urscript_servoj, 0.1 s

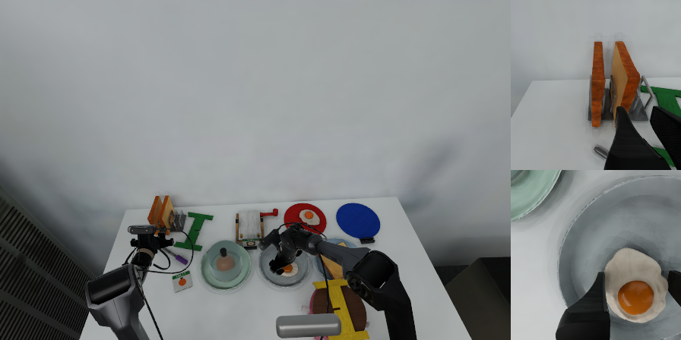R joints 36 121 -83 0 50 -5, 342 -41 29, 8 7 -99, 67 -74 1, 69. L joints 25 113 -47 38 -46 -19, 466 409 98, 93 -4 -37, -5 -100 -1, 31. Camera -101 59 959, 70 -2 -71, -5 -100 -2
servoj([0.6304, 2.1070, -1.4539, -0.0072, 0.8740, -0.0868]) # right
rq_move(80) # right
servoj([0.4409, 1.9749, -0.8211, 0.6670, -0.8055, -0.3388]) # left
rq_move(177) # left

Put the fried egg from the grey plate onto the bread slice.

servoj([0.6318, 2.0744, -1.4880, 0.0017, 0.8829, -0.0911]) # right
rq_move(91) # right
rq_move(180) # left
